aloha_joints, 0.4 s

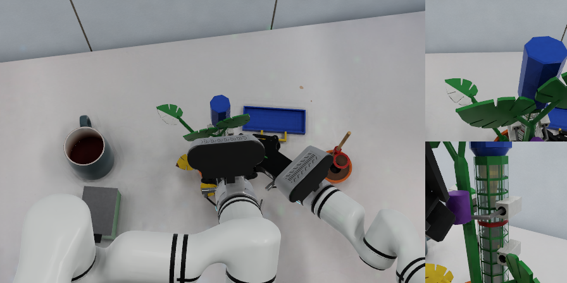R joints 15 113 -123 -52 -17 -20 40, 461 -71 65, 73 57 -37, 62 -79 0, 5. L joints -77 -120 142 85 -22 -95 -98, 392 -32 166, 64 0 -77, 0 -100 0, 0. Camera 102 23 1030, 35 -4 -94, -11 -99 0
[-1.345, -2.089, 2.475, 1.485, -0.380, -1.658, -1.708, 0.00, 0.271, 1.972, -2.141, -0.904, -0.297, -0.349, 0.692, 0.08]

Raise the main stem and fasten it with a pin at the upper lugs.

[-1.354, -2.095, 2.504, 1.575, -0.439, -1.699, -1.739, 0.24, 0.271, 1.972, -2.141, -0.904, -0.297, -0.349, 0.691, 0.00]
